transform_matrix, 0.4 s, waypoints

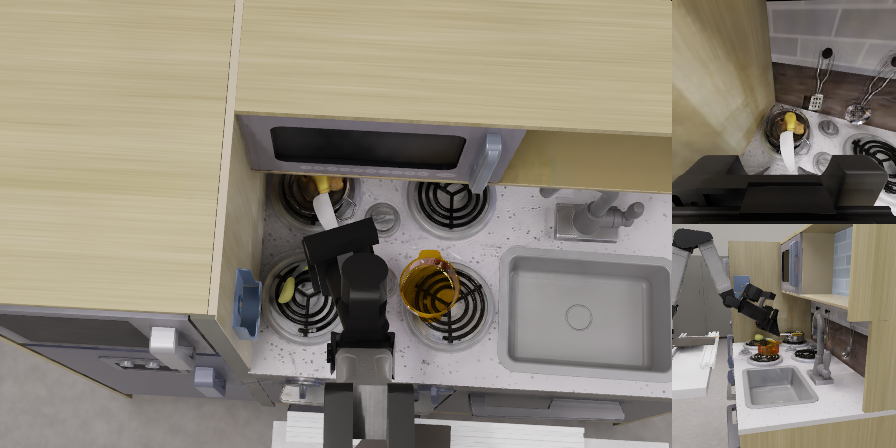R 433 60 60, 83 31 -47, 35 -94 -1, 41. Camera 91 35 1475, 26 1 -97, 6 -100 0
matrix: 0.438 0.351 0.827 0.433 0.158 -0.936 0.313 0.060 0.885 -0.007 -0.466 0.060; gripper: 0.041

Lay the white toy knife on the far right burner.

matrix: 0.436 0.334 0.836 0.459 0.168 -0.943 0.289 0.065 0.884 0.014 -0.467 0.059; gripper: 0.036
